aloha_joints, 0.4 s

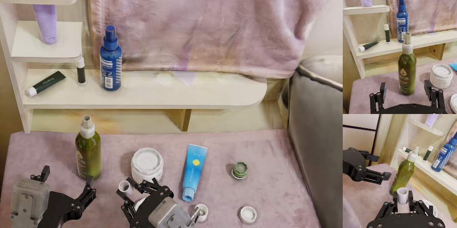R joints 23 13 -81 -83 10 1 -32, 388 191 109, 73 68 -10, 66 -65 38, 18. L joints -2 67 61 -96 -51 -41 20, 412 298 105, 96 -25 -15, -25 -97 1, 70. Camera -5 206 809, 62 -10 -78, -5 -99 9
[-0.042, 1.176, 1.064, -1.680, -0.889, -0.709, 0.346, 0.99, 0.404, 0.228, -1.411, -1.441, 0.179, 0.018, -0.556, 0.26]

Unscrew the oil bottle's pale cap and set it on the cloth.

[0.016, 1.344, 1.064, -1.776, -0.948, -0.782, 0.330, 1.00, 0.356, 0.028, -1.364, -1.144, 0.310, -0.170, -0.485, 0.00]
